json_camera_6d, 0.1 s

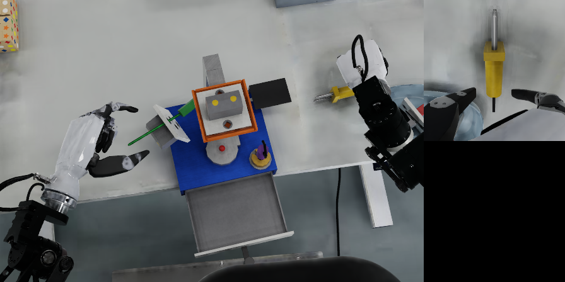R 286 -112 1216, 12 25 96, -27 -92 28, 40, tips -15 115 193, -15 180 201, -26 128 150, -48 134 144, -69 139 137. L -123 -17 1024, 94 -24 23, -25 -97 5, 66, tips 57 113 194, 59 198 201, 60 135 146, 80 139 136, 101 145 128. Camera 1181, 0 -29 -96
{"right": {"position": [0.286, -0.112, 1.216], "rotation": [-0.956, 0.289, 0.045, -0.266, -0.924, 0.276], "gripper": 0.040, "thumb": [-0.015, 0.115, 0.193], "index": [-0.015, 0.180, 0.201], "middle": [-0.026, 0.128, 0.150], "ring": [-0.048, 0.134, 0.144], "little": [-0.069, 0.139, 0.137]}, "left": {"position": [-0.123, -0.017, 1.024], "rotation": [-0.207, 0.105, 0.973, -0.254, -0.966, 0.050], "gripper": 0.066, "thumb": [0.057, 0.113, 0.194], "index": [0.059, 0.198, 0.201], "middle": [0.060, 0.135, 0.146], "ring": [0.080, 0.139, 0.136], "little": [0.101, 0.145, 0.128]}}

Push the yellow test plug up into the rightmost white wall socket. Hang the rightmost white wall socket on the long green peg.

{"right": {"position": [0.286, -0.112, 1.216], "rotation": [-0.957, 0.288, 0.045, -0.265, -0.923, 0.278], "gripper": 0.045, "thumb": [-0.015, 0.115, 0.193], "index": [-0.016, 0.179, 0.201], "middle": [-0.026, 0.128, 0.150], "ring": [-0.048, 0.134, 0.144], "little": [-0.069, 0.139, 0.137]}, "left": {"position": [-0.117, -0.030, 1.005], "rotation": [-0.293, 0.019, 0.956, -0.114, -0.993, -0.016], "gripper": 0.069, "thumb": [0.057, 0.113, 0.194], "index": [0.059, 0.198, 0.201], "middle": [0.060, 0.136, 0.146], "ring": [0.080, 0.139, 0.136], "little": [0.101, 0.145, 0.128]}}
